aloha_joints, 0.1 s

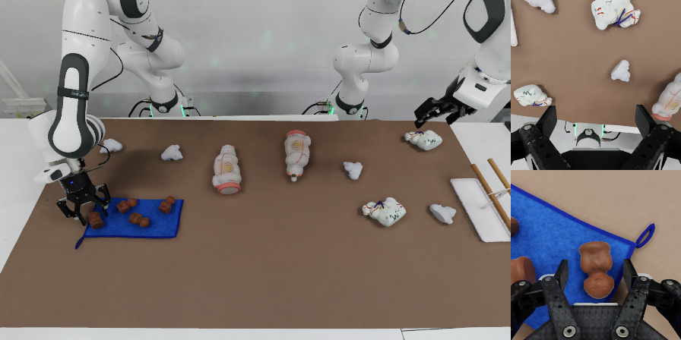R joints 4 14 -18 -129 73 154 -102, 603 -535 29, 51 25 -83, 44 -90 0, 65. L joints -4 -4 1 -93 0 79 -5, 484 449 337, -21 -2 -98, 14 -99 -1, 88. Camera 1036 -40 875, -59 2 -80, 1 100 2
[-0.065, -0.062, 0.014, -1.631, -0.008, 1.376, -0.085, 1.00, 0.062, 0.236, -0.311, -2.253, 1.277, 2.695, -1.785, 0.74]

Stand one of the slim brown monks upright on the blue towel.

[-0.065, -0.062, 0.014, -1.631, -0.008, 1.376, -0.085, 1.00, 0.057, 0.242, -0.307, -2.240, 1.290, 2.686, -1.793, 0.29]
